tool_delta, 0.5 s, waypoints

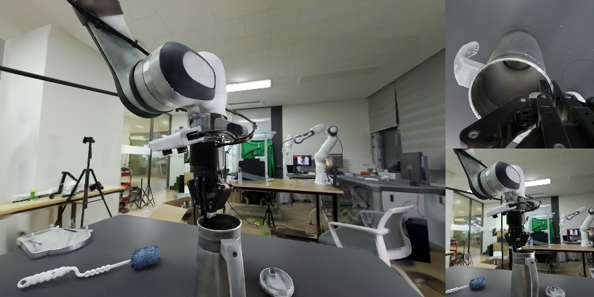R -31 127 329, 1 100 -2, -66 3 76, 7. Camera 344, 0 -8 100, 100 -1 0

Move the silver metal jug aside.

R504501497499500499493
